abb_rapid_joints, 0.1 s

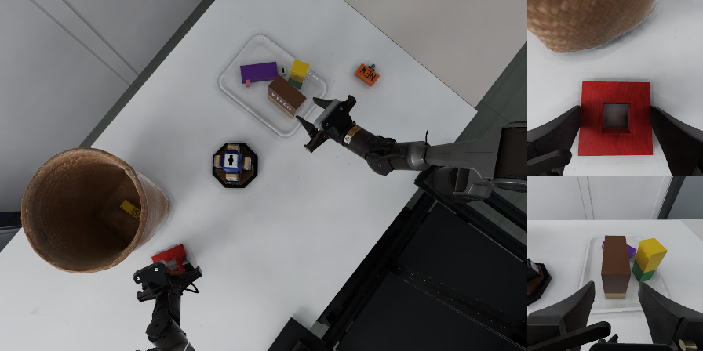R joints 32 99 -31 43 -39 -19, 388 -201 100, 86 -4 -50, -4 -100 0, 58. L joints 14 116 -58 -59 25 92, 414 334 17, 44 -24 -87, -47 -88 0, 87. Camera 335 44 938, 5 -6 -100, -77 -64 0
T_ROB_R: MoveAbsJ [31.9,99.3,-30.9,43.0,-38.8,-18.7], vmax, fine, tool0;
T_ROB_R: g_MoveTo 57.8;
T_ROB_L: MoveAbsJ [14.1,115.6,-58.2,-59.4,25.5,92.0], vmax, fine, tool0;
T_ROB_L: g_MoveTo 87.5;

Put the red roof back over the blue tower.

T_ROB_R: g_MoveTo 57.7;
T_ROB_L: MoveAbsJ [14.2,113.7,-58.3,-56.0,26.4,88.1], vmax, fine, tool0;
T_ROB_L: g_MoveTo 46.3;
